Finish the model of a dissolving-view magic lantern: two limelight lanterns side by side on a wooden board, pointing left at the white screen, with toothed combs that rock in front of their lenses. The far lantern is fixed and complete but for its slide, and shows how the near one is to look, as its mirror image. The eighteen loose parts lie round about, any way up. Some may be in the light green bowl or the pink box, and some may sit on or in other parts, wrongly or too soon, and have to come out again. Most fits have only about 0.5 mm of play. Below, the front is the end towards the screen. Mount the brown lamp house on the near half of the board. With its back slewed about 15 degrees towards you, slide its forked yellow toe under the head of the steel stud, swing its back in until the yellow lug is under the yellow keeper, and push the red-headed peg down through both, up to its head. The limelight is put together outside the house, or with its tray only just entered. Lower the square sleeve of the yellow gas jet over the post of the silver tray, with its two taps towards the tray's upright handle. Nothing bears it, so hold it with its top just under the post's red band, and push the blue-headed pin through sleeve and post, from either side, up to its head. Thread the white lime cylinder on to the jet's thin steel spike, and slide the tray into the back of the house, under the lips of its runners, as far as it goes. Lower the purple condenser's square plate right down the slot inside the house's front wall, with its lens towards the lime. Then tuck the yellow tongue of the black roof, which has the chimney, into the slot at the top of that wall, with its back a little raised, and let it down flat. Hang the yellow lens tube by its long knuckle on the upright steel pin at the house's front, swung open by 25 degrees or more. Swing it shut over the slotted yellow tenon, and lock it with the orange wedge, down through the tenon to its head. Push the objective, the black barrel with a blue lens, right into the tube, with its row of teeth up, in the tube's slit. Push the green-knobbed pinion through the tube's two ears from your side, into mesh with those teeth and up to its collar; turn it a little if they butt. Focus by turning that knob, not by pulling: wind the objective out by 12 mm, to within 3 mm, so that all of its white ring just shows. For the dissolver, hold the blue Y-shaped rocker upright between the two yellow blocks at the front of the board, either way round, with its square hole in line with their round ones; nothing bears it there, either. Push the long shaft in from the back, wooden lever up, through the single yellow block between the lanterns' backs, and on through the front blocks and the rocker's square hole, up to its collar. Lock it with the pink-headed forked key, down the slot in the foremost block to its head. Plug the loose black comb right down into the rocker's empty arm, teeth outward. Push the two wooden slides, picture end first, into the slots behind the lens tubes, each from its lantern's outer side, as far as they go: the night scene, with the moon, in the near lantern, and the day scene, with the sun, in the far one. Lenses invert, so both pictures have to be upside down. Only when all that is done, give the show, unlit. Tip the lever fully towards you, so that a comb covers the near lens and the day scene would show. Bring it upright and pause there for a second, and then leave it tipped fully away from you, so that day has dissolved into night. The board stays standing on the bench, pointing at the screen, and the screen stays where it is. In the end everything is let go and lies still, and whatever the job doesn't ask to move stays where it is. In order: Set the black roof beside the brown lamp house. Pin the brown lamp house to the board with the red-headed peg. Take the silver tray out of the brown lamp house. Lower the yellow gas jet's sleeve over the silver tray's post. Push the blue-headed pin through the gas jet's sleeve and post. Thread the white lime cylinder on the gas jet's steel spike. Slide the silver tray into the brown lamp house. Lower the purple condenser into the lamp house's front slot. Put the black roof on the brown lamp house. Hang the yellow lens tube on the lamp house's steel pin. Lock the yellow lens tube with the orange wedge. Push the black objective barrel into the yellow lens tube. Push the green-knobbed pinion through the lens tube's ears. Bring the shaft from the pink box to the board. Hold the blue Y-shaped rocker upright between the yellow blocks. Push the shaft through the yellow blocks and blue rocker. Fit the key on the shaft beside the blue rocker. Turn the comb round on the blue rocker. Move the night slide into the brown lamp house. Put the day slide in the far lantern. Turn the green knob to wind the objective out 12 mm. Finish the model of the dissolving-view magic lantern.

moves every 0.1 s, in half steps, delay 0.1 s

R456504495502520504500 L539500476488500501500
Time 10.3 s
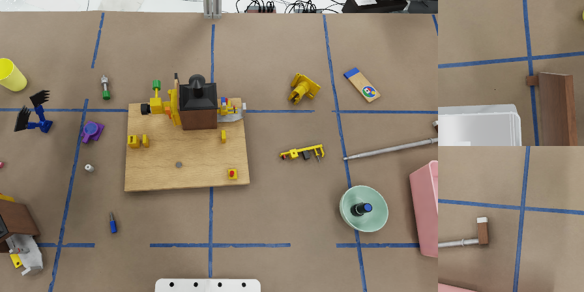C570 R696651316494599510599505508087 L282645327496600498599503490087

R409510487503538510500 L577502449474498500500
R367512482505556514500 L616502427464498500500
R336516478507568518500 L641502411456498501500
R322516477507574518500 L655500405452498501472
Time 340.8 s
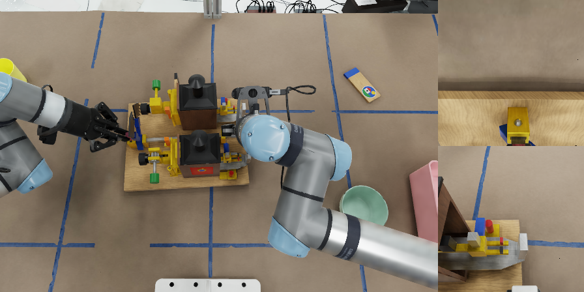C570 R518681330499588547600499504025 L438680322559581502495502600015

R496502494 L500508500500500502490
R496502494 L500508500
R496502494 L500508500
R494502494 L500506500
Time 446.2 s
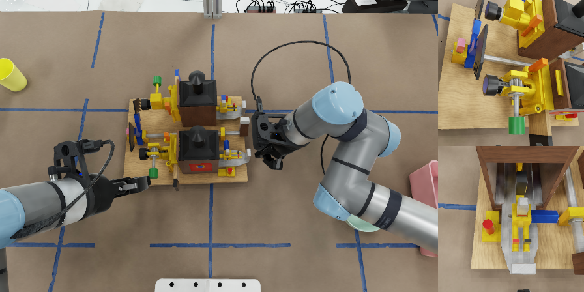C570 R527688311465594500497499600004 L456661286540584536590457501038

R488502497
R488502497
R488502497
R490500497
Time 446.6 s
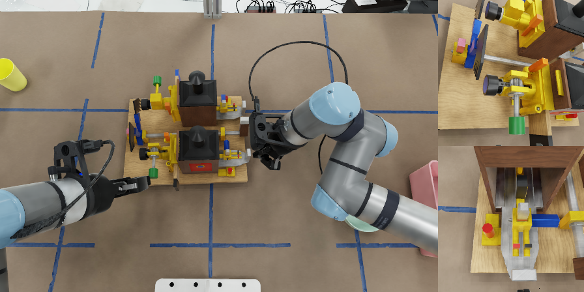C570 R525688311465594500497499600004 L456661286540584536590457501038

R490500497
R490500499
R492500498
R492502498
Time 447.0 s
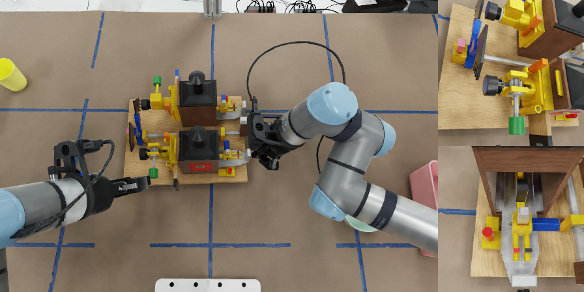C570 R524688311465594500497499600004 L456661287540584536590457501038

R492502496
R494502496
R494502496
R494500496
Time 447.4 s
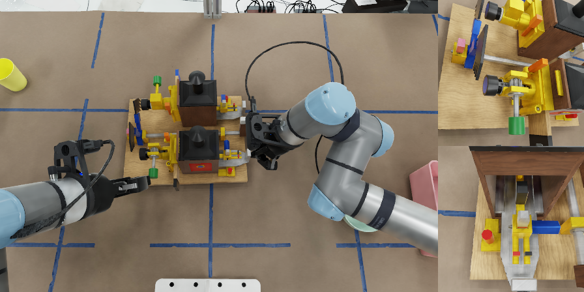C570 R523688311465594500497499600004 L456661287540584536590457501038

R494500498
R494500498
R492500498
R494502496
R494502496
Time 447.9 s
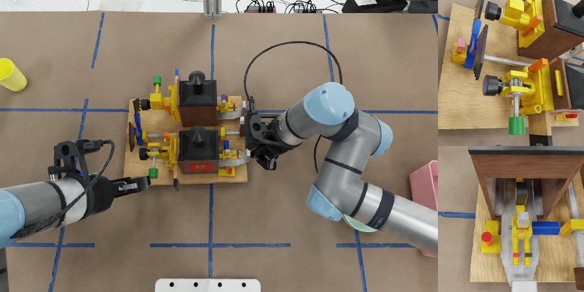C570 R523688311466594500497499600004 L456661287540584536590457501038

R496502496
R498500496
R498500498
R498500498
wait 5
R512500499 L509518515
R524498499 L516536533
R525482521492500498496 L522548541500498500500
R527466542484500499514 L525552543
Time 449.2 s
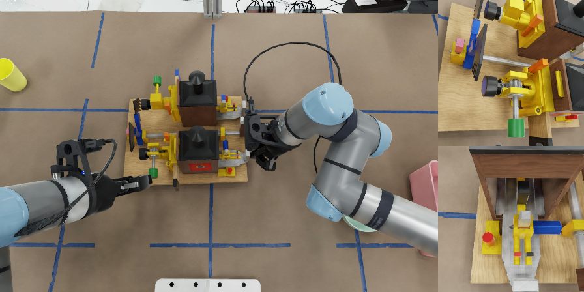C570 R523688310466594500497499600004 L456662287540584536590457501038

R517442575474502500530 L522548535
R506424602464502498530 L520544529
R497412614460502498533 L515534521
R493406621458500499523 L511526515
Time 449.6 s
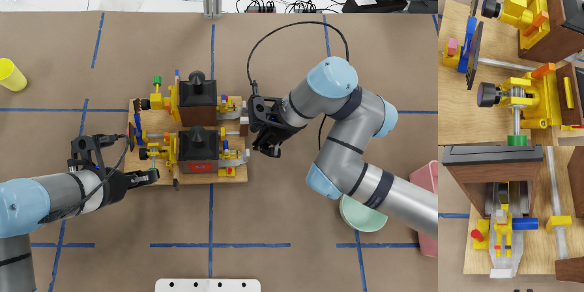C570 R525682317466594490497509600018 L459668292540584536590457502038

R492416607462500500509 L507518510
R493426591468500500500 L504514508
R496448564478502501500 L504510506
R499466542488502501500 L502506504
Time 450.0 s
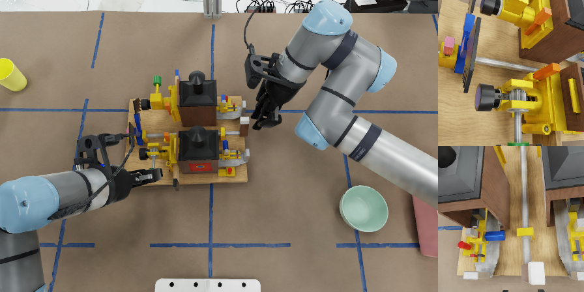C570 R524673330467591475497525597033 L460671293540584536590457502038

R501482524494502500500 L502504502500500500462
R503490514 L500504502500500500462
R504496508 L500502502500500500462
R504498506
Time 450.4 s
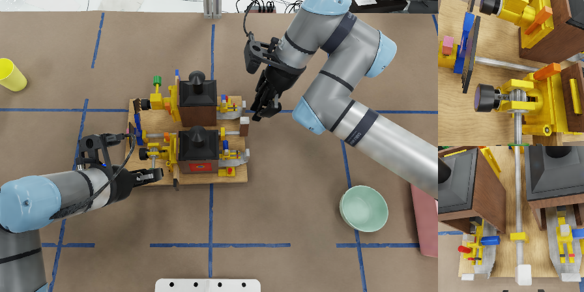C570 R523670333466590472498529596033 L461671294540584536590457502031

R504498506 L500502502500500500476
R502498504 L500500502500500500478
L500500500500500500478
L500500500500500500478
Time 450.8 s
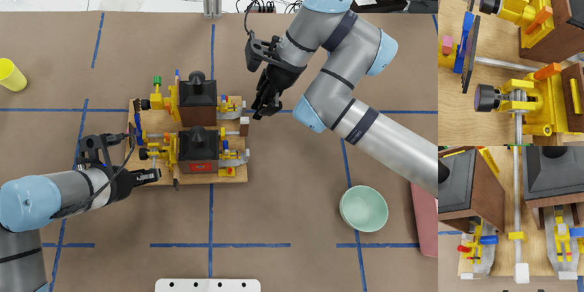C570 R524669334466590472498529596033 L461671294540584536590456502022

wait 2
L498500500499500510490
L496500500495502522490
L494500500496502532490
L494500500496502538490
L494500500499502542490
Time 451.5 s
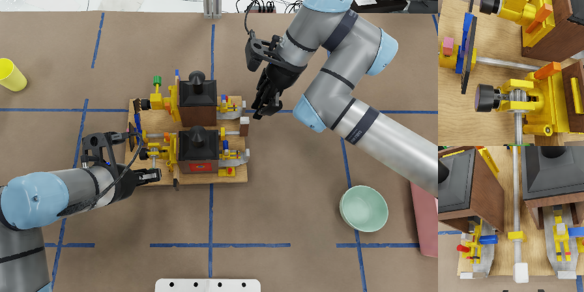C570 R524669334466590472498529596034 L461671294536587535592461502022

L494500500499500544490
L492500500499500546490
L492500500499500546490
L492500500501500546490
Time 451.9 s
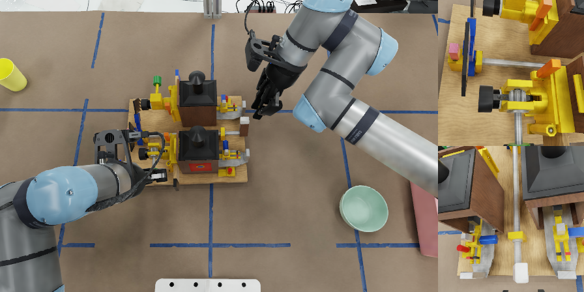C570 R524669334466590472498529596034 L460671294518592534598480502022

L492500500501500546490
L494500500500500534490
L496498500499500524490
L496498500501500514490
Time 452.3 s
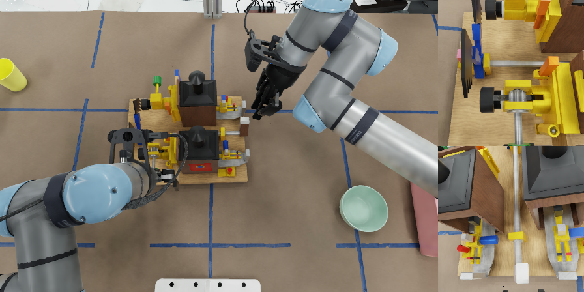C570 R524669334466590472498529596034 L460671294503594534600496502022

L496498500500500508490
hold
hold
hold
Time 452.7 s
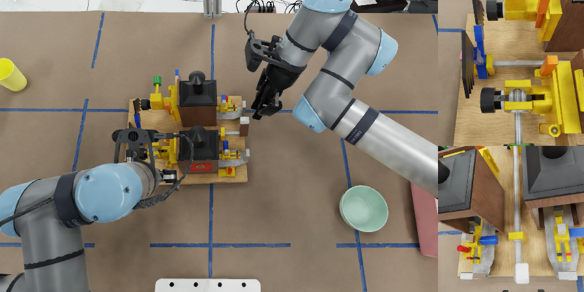C570 R524669334466590472498529596034 L459671294498594533600502502022

hold
hold
hold
L500500500500500500514
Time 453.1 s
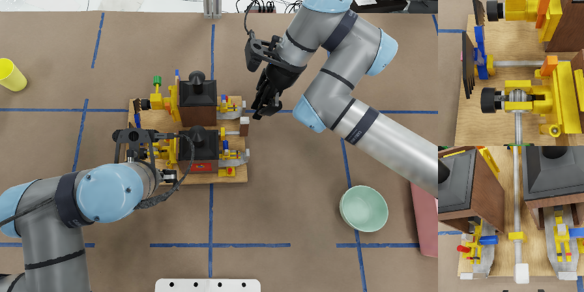C570 R524669334466590472498529596034 L459671294497594534600502502022

L500500500500500500512
L500500500500500500512
L500500500500500498512
L500500500500500498507
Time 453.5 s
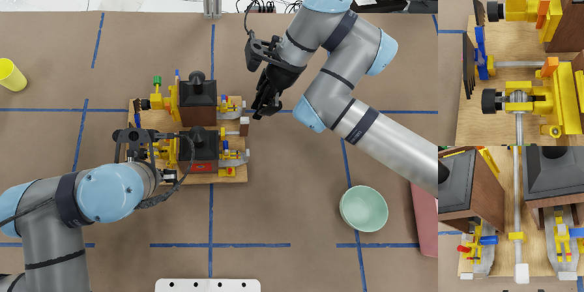C570 R524669334466590472498529596034 L459671294497594534600503502031

hold
hold
hold
hold
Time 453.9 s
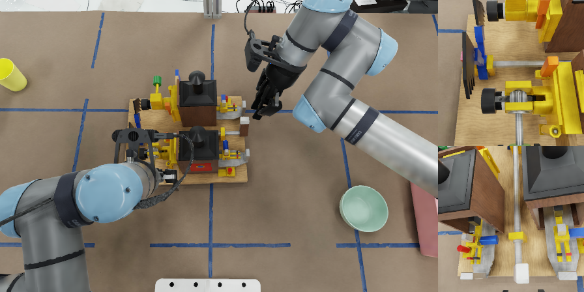C570 R524669334466590472498529596034 L459671294497594534600502502034

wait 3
R484518495 L502484494
R465536488 L501466488
R461546486 L501450482
R459548484 L503438476
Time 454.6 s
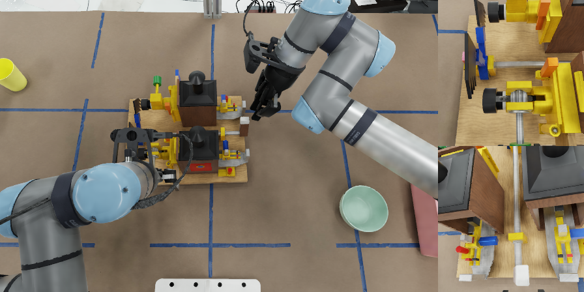C570 R522671334466590472498529596034 L459670293498594534600502502034

R467544484 L494434474
R473542486 L488432473
R481532489 L474432473
R485526491 L464432474
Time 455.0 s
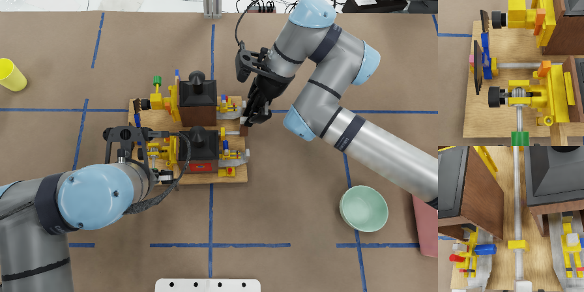C570 R518676332466590472498529596034 L459662291498594534600502502034

R490518495 L454432475
R492514494 L450434473
R494508496 L461450480
R496506498 L473466486
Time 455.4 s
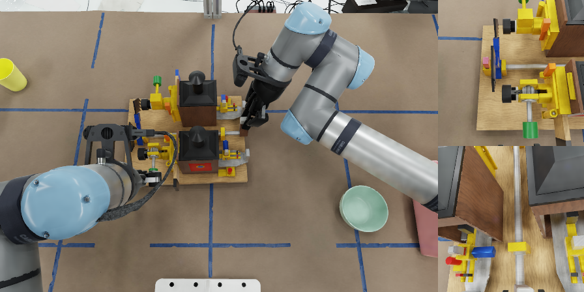C570 R517679331466590472498529596034 L454653288498594534600502502034

R496504498500498500466 L483482491
R496502498500498500466 L492492494
R498502498500500500466 L496498496
hold
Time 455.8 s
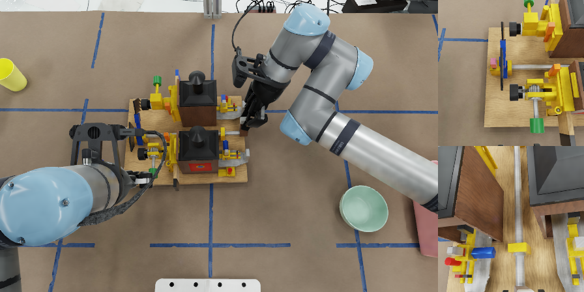C570 R517679331466590472498529596028 L451650287498594534600502502034

R500500500500500500477
R500500500500500500483
R500500500500500500483
R500500500500500500483
hold
R500500498506500500490
R500498496514500501490
R500498494522500501490
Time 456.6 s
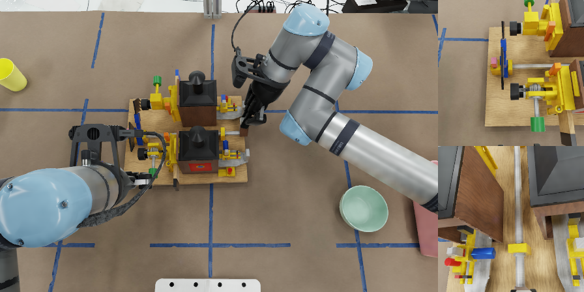C570 R517680331466590472498529596017 L451650286498594534600502502034

R500498492526500500490
R499498490530500502490
R499498488534500502490
R499498486538500502490
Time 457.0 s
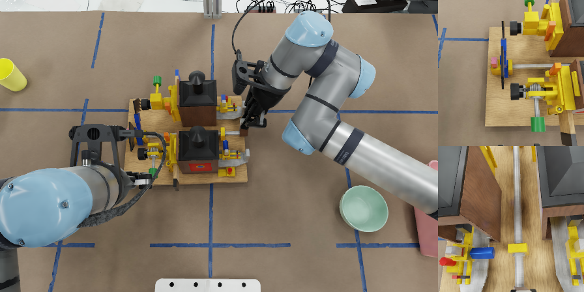C570 R517679330466592482498519598017 L451650286497594534600502502034

R501498486540500502490
R501498486536500502490
R501500486534500502490
R499500488532500500490
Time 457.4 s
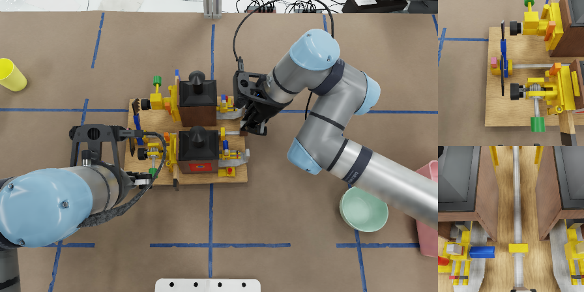C570 R517679329466594497498503600017 L451650286498594534600502502034

R499500488530500500490
R499500488526500500490
R499500490524500501490
R499502490522500501490
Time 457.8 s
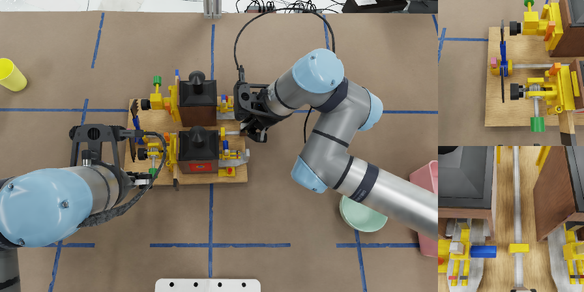C570 R517679328466593509498490599017 L451650286498594534600502502034

R499502490522500501490
R499502490522500501490
R499502490522500501490
R499502490522500501490
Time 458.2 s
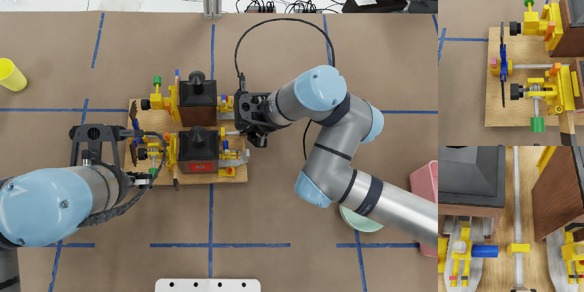C570 R517679327465592518498480598017 L451650286498594534600502502034

R499502490522498501490
R499502490522498501490
R499502490522498501490
R499502490520500501490
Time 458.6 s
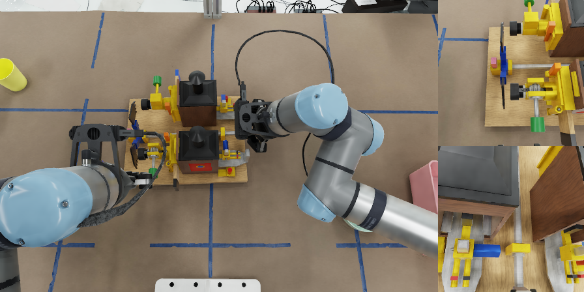C570 R517679326465590526498471596017 L451650286498594534600502502034

R500502492516500501490
R500502494510500501490
R500502494
R500502496
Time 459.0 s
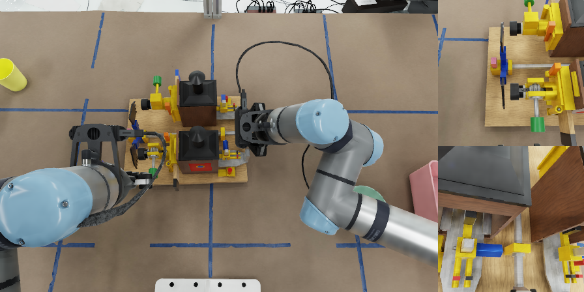C570 R517680326465588533498464593017 L451650286498594534600502502034

hold
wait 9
R500500498494500500490
R500500500486500499490
R500500502480500499490
